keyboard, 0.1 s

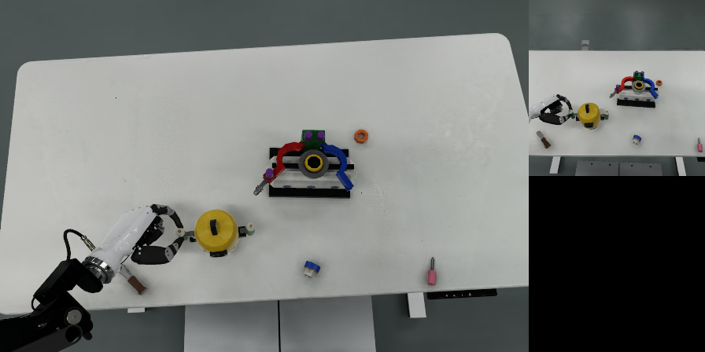R 421 699 216, -80 59 11, 18 5 98, 28, tips -42 125 188, -45 173 205, -49 122 152, -69 128 142, -89 134 133. L -152 856 160, 86 50 11, -12 -1 99, 15, tips 37 103 197, 41 154 210, 44 111 155, 65 115 148, 87 119 142. Camera 959, 0 95 30, 100 0 0

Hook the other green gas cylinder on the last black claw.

R> z4 L> f1 x15
